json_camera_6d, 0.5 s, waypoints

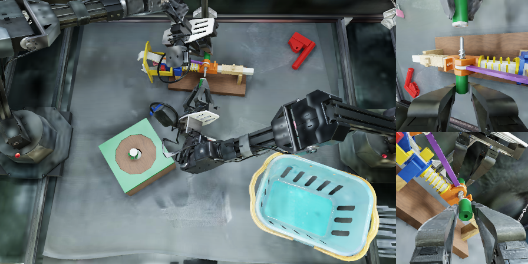R 10 -126 846, 11 -94 31, 59 -19 -79, 16. L 24 -219 881, 47 38 79, -87 4 50, 16. Camera 862, -2 -32 -95
{"right": {"position": [0.010, -0.126, 0.846], "rotation": [-0.802, -0.269, -0.534, 0.587, -0.187, -0.788], "gripper": 0.016}, "left": {"position": [0.024, -0.219, 0.881], "rotation": [-0.158, 0.922, -0.353, -0.866, 0.042, 0.498], "gripper": 0.016}}

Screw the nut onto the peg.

{"right": {"position": [0.012, -0.130, 0.855], "rotation": [-0.848, -0.253, -0.466, 0.518, -0.206, -0.831], "gripper": 0.000}, "left": {"position": [0.024, -0.219, 0.881], "rotation": [-0.158, 0.922, -0.353, -0.866, 0.042, 0.498], "gripper": 0.000}}
